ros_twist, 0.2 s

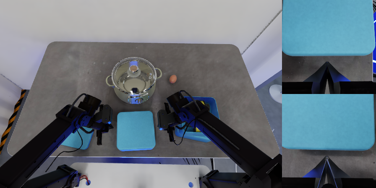R 237 -84 107, -4 46 -88, 100 9 0, 0. L 219 143 109, 4 -46 -89, -100 -9 1, 0. Camera 50 11 795, 46 0 -89, 3 -100 2

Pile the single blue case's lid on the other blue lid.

right_twist: {linear: {x: 0.006, y: 0.005, z: -0.045}, angular: {x: 0.00, y: 0.00, z: 0.00}}
right_gripper: {position: 0.000}
left_twist: {linear: {x: 0.001, y: -0.005, z: -0.048}, angular: {x: 0.00, y: 0.00, z: 0.00}}
left_gripper: {position: 0.000}
